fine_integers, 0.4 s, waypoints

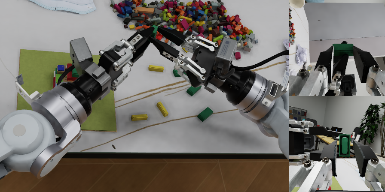R 590 -297 187, 44 86 24, 86 -49 17, 26. L 589 -281 184, 63 -76 18, -12 14 98, 31. Camera -15 -13 854, 55 -28 -78, -16 -96 23
59015,-29739,18704,-12799,-9457,-18279,2559,58935,-28149,18374,13276,4794,5757,3062

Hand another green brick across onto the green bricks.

57798,-32405,18242,-14067,-8507,-18246,2557,58465,-27260,18735,13660,4633,6064,2128
